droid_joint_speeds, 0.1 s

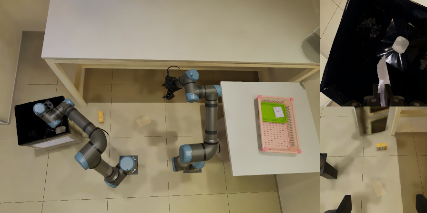R joints 94 -85 55 -61 -60 -86, 463 22 925, 0 52 -86, 100 1 0, 88. L joints 138 -63 76 -122 -84 97, 392 949 610, 15 29 -94, -72 -62 -31, 10. Camera -122 195 2373, 31 -10 -95, -3 -100 9

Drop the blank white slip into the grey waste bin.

[0.00, 0.00, 0.00, 0.00, 0.00, 0.00, 0.00, 0.00, 0.00, 0.00, 0.00, 0.00, 0.00, 0.94]
